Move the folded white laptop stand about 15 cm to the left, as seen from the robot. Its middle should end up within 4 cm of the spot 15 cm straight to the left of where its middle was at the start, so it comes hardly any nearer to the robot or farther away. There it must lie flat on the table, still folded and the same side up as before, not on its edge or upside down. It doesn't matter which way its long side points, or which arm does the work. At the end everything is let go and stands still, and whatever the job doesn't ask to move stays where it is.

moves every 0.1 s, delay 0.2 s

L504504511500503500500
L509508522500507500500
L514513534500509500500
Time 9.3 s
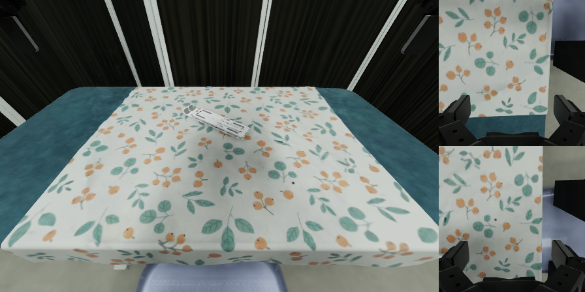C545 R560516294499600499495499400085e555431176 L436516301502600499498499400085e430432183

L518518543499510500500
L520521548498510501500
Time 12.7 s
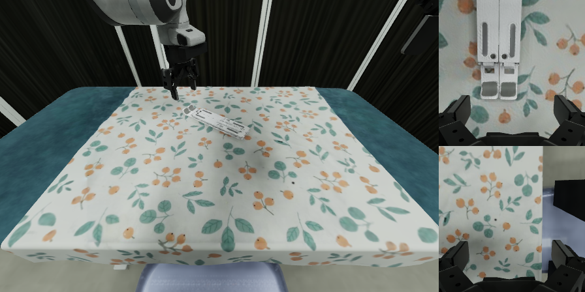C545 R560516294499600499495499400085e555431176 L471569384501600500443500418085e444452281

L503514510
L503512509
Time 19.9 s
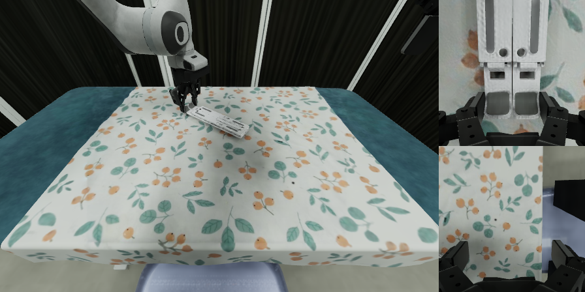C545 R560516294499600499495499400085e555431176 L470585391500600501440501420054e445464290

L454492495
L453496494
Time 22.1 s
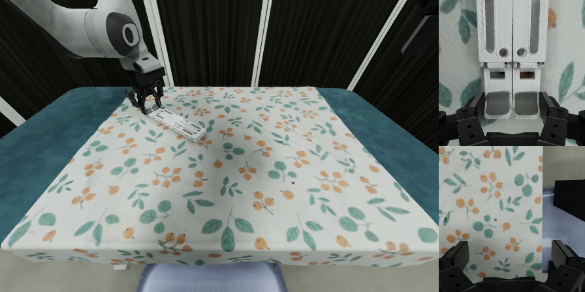C545 R560516294499600499495499400085e555431176 L434586388499600499440499420054e431460288

L499505507
L499504507
L500503506
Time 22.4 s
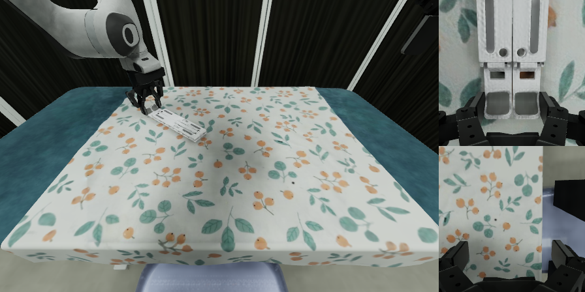C545 R560516294499600499495499400085e555431176 L434587388499600500440499420054e431460289

L501502505
L501500503
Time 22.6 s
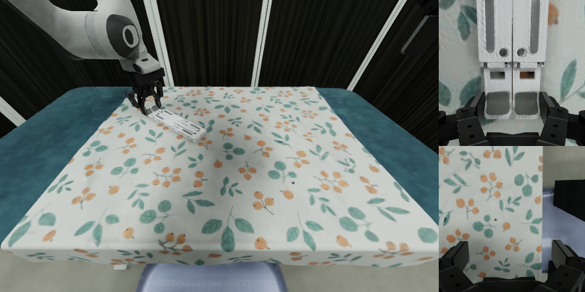C545 R560516294499600499495499400085e555431176 L434587389499600500440499420054e431461289

hold
hold
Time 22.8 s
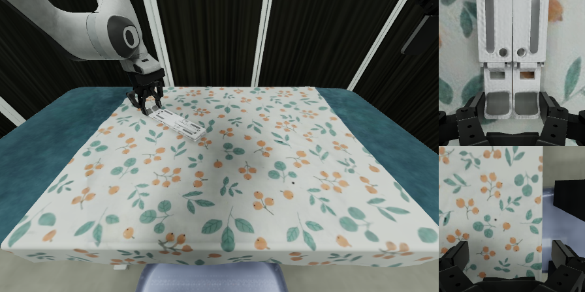C545 R560516294499600499495499400085e555431176 L434588390500600500440500420054e431462290

L501499498
L501499497
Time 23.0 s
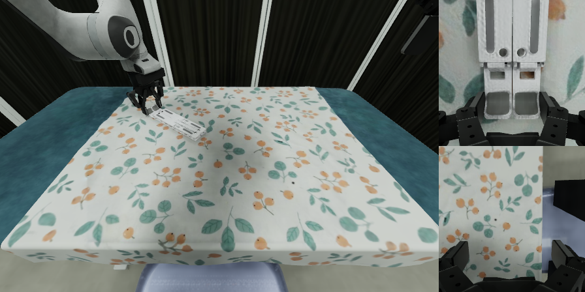C545 R560516294499600499495499400085e555431176 L434588390500600500440500420054e431462290

L501499497
L501499497
L501499498
L501499498
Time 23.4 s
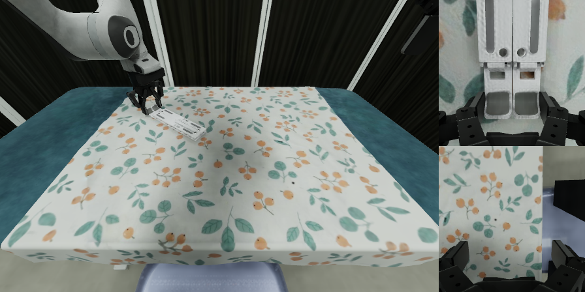C545 R560516294499600499495499400085e555431176 L434588390500600500440500420054e431462290

hold
hold
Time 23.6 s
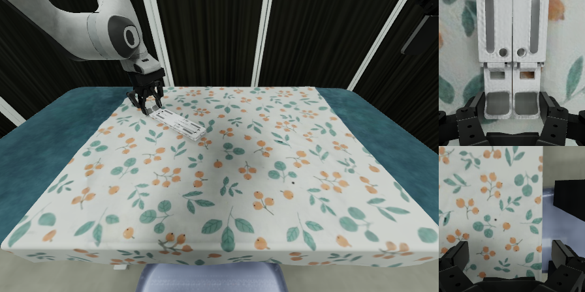C545 R560516294499600499495499400085e555431176 L434588390500600500440500420054e431462290

L501498499500500500531
L501497499500500500531
L501488499500500500531
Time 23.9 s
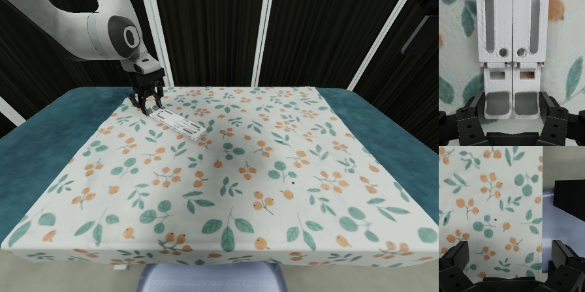C545 R560516294499600499495499400085e555431176 L434588390500600500440500420054e431462290

L501479499500500500525
L500462499500500500513
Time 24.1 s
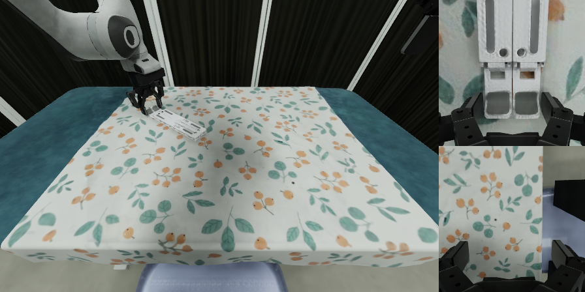C545 R560516294499600499495499400085e555431176 L434588390500600500440500420072e431462290

L500450498
L500447498
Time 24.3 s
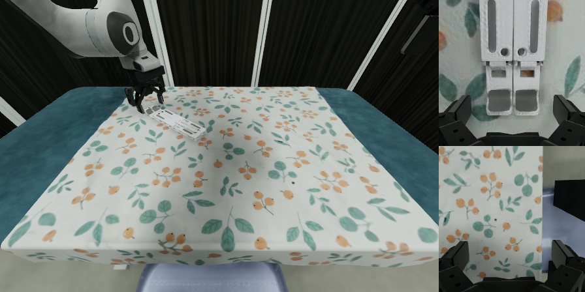C545 R560516294499600499495499400085e555431176 L434585390500600500440500420084e431461289

L500450497
L500468496
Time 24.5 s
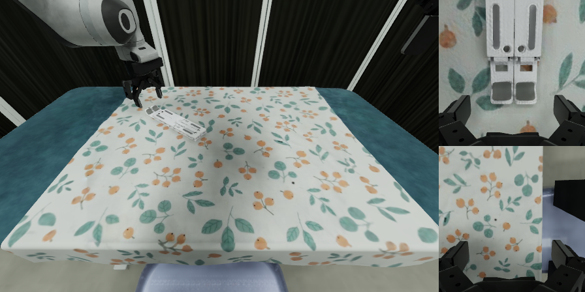C545 R560516294499600499495499400085e555431176 L434578391500600500440500420085e431458287

L500486495
L500500495
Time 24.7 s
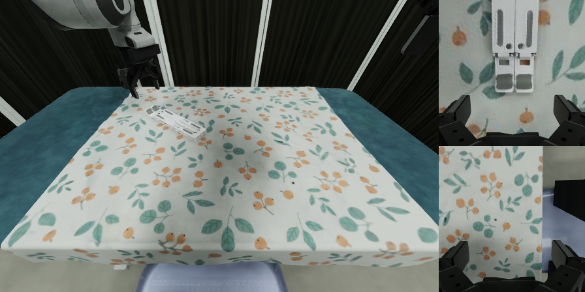C545 R560516294499600499495499400085e555431176 L434568391500600500440500420085e431453284

L500507495
L500508495
